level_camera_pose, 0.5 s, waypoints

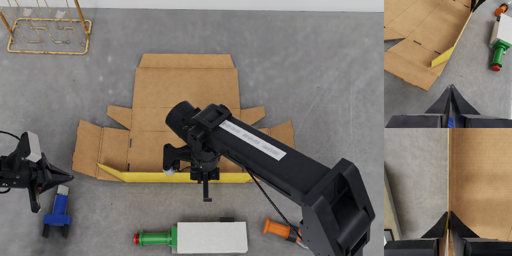R 39 794 288, 0 100 -1, 0 1 100, 3. L -256 748 260, 73 66 16, 38 -21 -90, 0. Camera 853, 1 89 45, 100 -1 0
R510698322500600499500501600003 L436687315573566516538479410000

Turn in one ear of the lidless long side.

R510698321500600498500502600000 L435690318580559509511500401000
